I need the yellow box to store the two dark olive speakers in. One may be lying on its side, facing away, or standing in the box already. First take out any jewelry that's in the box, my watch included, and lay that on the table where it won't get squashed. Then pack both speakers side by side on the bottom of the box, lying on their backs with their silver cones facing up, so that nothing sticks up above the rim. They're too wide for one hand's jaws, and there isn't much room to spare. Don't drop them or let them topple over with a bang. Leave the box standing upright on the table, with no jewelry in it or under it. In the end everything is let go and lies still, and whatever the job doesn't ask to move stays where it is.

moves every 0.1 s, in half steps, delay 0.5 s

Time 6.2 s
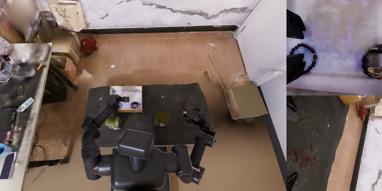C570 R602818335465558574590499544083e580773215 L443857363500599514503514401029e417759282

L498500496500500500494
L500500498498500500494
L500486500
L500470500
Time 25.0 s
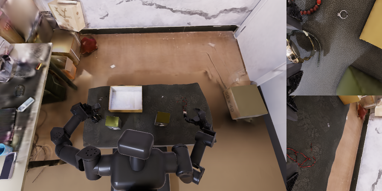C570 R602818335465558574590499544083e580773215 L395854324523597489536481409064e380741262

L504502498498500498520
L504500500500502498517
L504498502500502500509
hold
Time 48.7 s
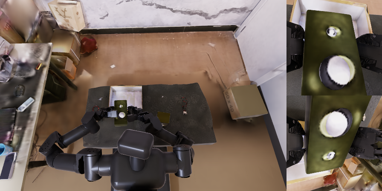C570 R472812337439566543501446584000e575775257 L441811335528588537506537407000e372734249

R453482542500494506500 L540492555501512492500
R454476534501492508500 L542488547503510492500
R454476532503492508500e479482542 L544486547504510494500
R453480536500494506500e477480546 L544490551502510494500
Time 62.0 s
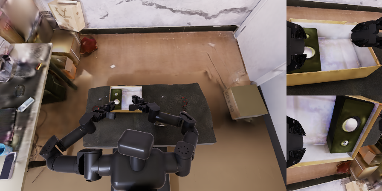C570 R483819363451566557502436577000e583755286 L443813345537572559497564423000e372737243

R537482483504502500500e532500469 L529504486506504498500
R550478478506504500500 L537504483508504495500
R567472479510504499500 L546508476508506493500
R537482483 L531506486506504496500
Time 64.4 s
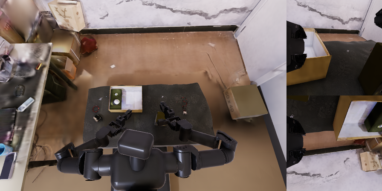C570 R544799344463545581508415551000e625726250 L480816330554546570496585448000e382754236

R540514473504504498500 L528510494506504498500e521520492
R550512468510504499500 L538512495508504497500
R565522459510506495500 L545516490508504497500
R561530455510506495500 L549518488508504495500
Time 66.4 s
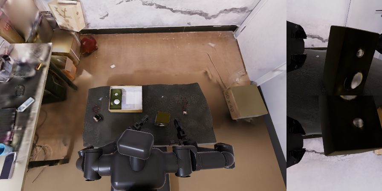C570 R575823315476521595509403524000e624732240 L516827322567521571500596472000e408774236

R495512492502500500500 L512500499502502500500
R495512492 L510502499
R497512492 L510502499
R498506496 L508500499
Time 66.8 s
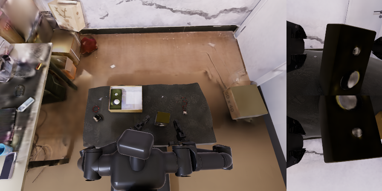C570 R575827313477522595509403524000e623735239 L519828321568519571501596474000e410775237

R498504496 L506498500
R496502498 L504500502
R498502498
R496500498
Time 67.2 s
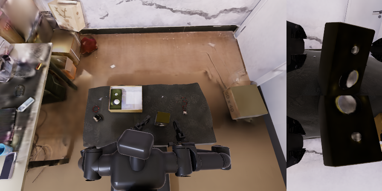C570 R574829312477521595509403523000e622737238 L520828321568519571500597474000e411776237

R496500498
hold
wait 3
R485508509 L514506503
R467514519 L529512508
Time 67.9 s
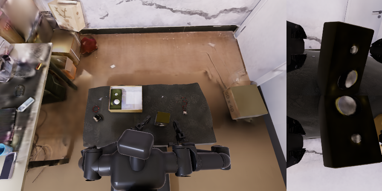C570 R574829312477521595509403523000e622738238 L521828321568518571500597474000e413776237

R462512525 L537514507
R466510527 L535514507502498500500
R472508522 L529510506
R473504518502498500500 L526508504
R483500511 L518504503
R488500507 L514500499
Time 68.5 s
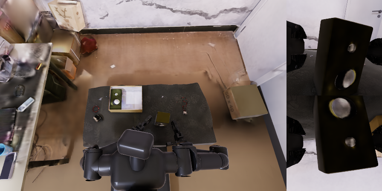C570 R568831314476521595509403524000e620742238 L525830322568518571501597474000e416777238

R490498503500500502500 L508500495500502498500
R488496503 L508500495
R486494503500498504500 L508500493
R484494501 L509498491
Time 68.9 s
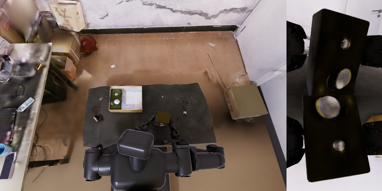C570 R563833317476521595509403523000e618745239 L530832323568518571501597475000e421779239

R482492501 L513496489498504498500
R482492501502496506500 L517496485
R478490502502496506500 L519494483
R476490500502496506500 L521492480498506496500
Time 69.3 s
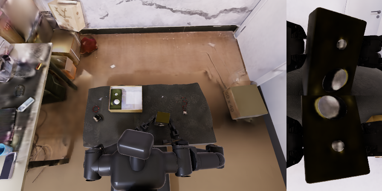C570 R563833317476521595508403524000e618746239 L532832323568517571501597476000e423779240

R474488500502496506500 L524492478498506496500
R472488500503496508500 L526490476498506496500
R468486500503496508500 L530490474498508496500
R466486501503496508500 L532488471500508494500
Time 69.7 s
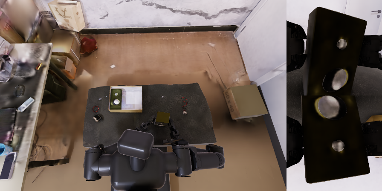C570 R563833317476521595509403523000e618746239 L532832323568517571501597475000e423779240

R466486501503496508500 L532488471500508494500
R466486501503496508500 L532488471498508494500
R468486500503494508500 L532488473498508496500
R468486500503494508500 L532488473498508496500
R468486500503496508500 L532488471498508494500
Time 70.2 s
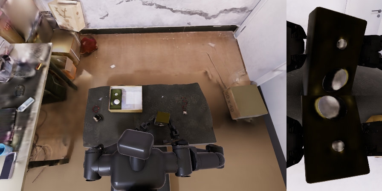C570 R563833317476521595508403523000e618746239 L532832323568518571501597475000e423779240

R468486500503496510500 L532488471498508494500
R468486500503496510500 L532488471498508494500
R468486500503496508500 L532488471498508494500
R466484501503496508500 L532486473498508494500
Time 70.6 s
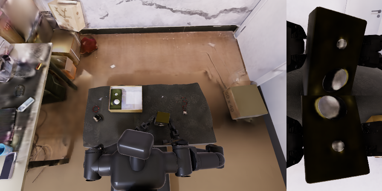C570 R563833317476521595508403523000e618746239 L532832323568517571501597476000e423779240

R466482503503496508500 L532484473498508494500
R462476501501494510500 L530480472496508494500
R460472501499494510500 L528476472494506494500
R454468502497494512500 L524470470492506495500
R450466504495494512500 L522464470490506495500
R444460504489494513500 L518460471485504493500
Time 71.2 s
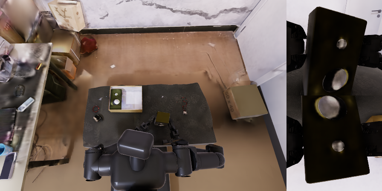C570 R563833317476521595508403524000e618746239 L532832323568518571501597475000e422779240

R440458505485492513500 L514458471481504493500
R434458501483492515500 L508458469475502494500
R430460501481492515500 L506458469474502496500
R426464500477490516500 L501464466472502496500
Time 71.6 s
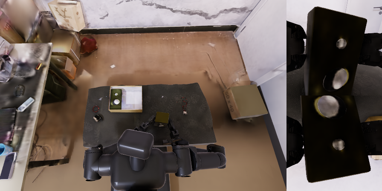C570 R561831317474526593509405529000e620743240 L530831322567523570499595470000e420778239

R422464500475490516500 L500466468471502494500
R420466500473490516500 L498468468469502494500
R420468498473490516500 L498470468469502494500
R420470498473490516500 L498474470469502494500
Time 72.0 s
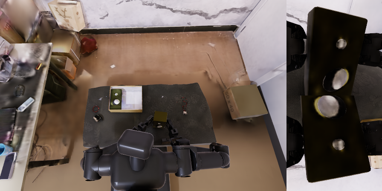C570 R556829316472538588510410542000e622738241 L525829321564535568498590456000e415777237

R419474496473490516500 L500478470470502496500
R417476496475490516500 L498478472470502496500
R417478496475490516500 L498480472469500494500
R415480496473490516500 L496484474469500494500
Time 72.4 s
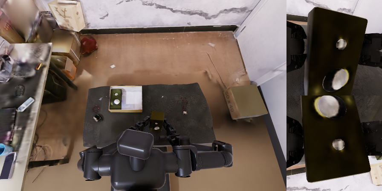C570 R549829314468556577511422562000e624733243 L518829318561551561497578437000e410775235

R415482494473490516500 L496486474469502494500
R415484494473490516500 L494488476470502496500
R415484494473492516500 L494490478470502496500
R417488496473492514500e475544520 L496492478469502494500
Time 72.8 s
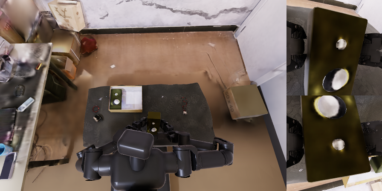C570 R542831311464571561511438578000e624732246 L511830314557566549497561421000e407774235

R419492494473490514500e472546522 L498494478469502494500
R421496492471492514500 L498496478469502494500
R425498490471492514500 L500500478467502494500
R425500494471492514500 L502502480467502494500
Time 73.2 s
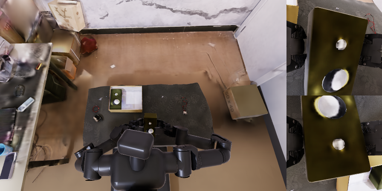C570 R534834308460583540510461592000e621736250 L502833311553579532499539408000e405773237

R429502493471492512500 L503504482469502494500
R431502493473492512500 L507506481471502494500
R435504493473494512500 L509506481471502494500
R439506493475494512500 L513508483471504494500
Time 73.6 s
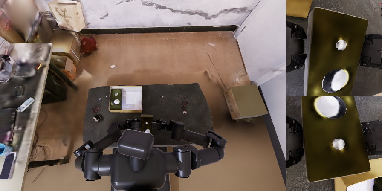C570 R527837306458588521509480598000e617743255 L496837308551584517501519402000e405772240

R443506494477494512500 L515508485475504494500
R450504496481494512500 L517506487479502494500e523508514
R454504496485496509500 L519506488483502493500e521508510
R460504497489496509500 L521504492487502493500
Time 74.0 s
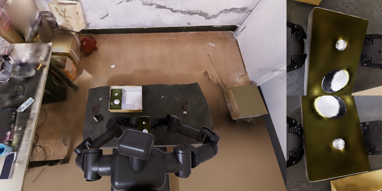C570 R521842305456590501507502600000e610749261 L490841306549587499503498400000e405772245

R464502497491496509500 L521504492489504493500
R472500498494498506500 L520502494493504492500
R478500500496498504500 L518500497496502494500
R486500499 L514498497498502496500
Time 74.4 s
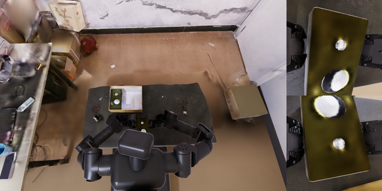C570 R518847304455588485506520598000e604753267 L486847304548587485505480402000e408772250

R492498503500500502500 L510496501500502498500
R498500502 L506496500
R502500502 L504496500500500498500
R504500502 L500498500
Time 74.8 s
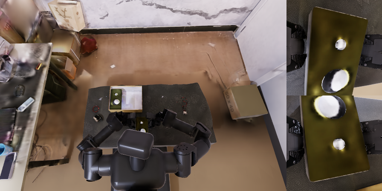C570 R517850303455587481506524597000e601755269 L485850304548586480505475403000e409772251

R508500501 L496498500
R510500501e503502492 L492498499
R514502501e503502490 L488498499
R512500501 L488500497
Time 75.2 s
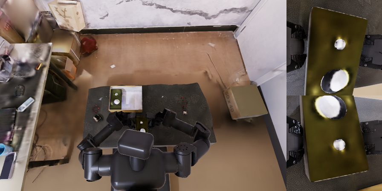C570 R517850304455587481505524597000e601755269 L485850304548586480504475403000e409772252

R508500501 L494500496
R504500504 L498500496
hold
hold
